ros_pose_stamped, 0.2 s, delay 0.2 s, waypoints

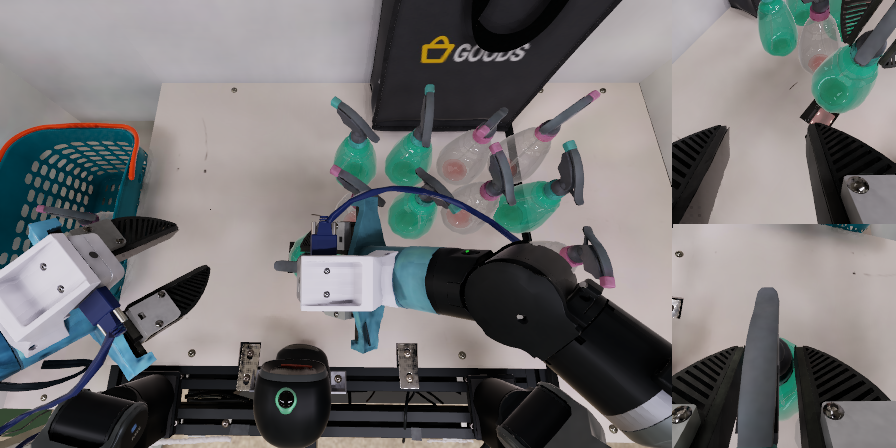R 200 10 186, 17 68 -71, 97 0 24, 31. L 203 156 237, 55 -50 -67, -78 -61 -18, 49. Camera 140 -26 583, 28 1 -96, 1 -100 -1
right_pose: {position: {x: 0.1999, y: 0.0098, z: 0.1857}, orientation: {x: -0.621, y: -0.686, z: -0.334, w: 0.178}}
right_gripper: {position: 0.0313}
left_pose: {position: {x: 0.2032, y: 0.1560, z: 0.2367}, orientation: {x: 0.806, y: -0.433, z: 0.392, w: 0.099}}
left_gripper: {position: 0.0493}

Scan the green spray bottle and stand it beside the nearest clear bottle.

right_pose: {position: {x: 0.1853, y: -0.0467, z: 0.1820}, orientation: {x: -0.733, y: -0.565, z: -0.341, w: 0.163}}
right_gripper: {position: 0.0003}
left_pose: {position: {x: 0.2265, y: 0.2103, z: 0.2186}, orientation: {x: 0.880, y: -0.261, z: 0.395, w: 0.047}}
left_gripper: {position: 0.0494}
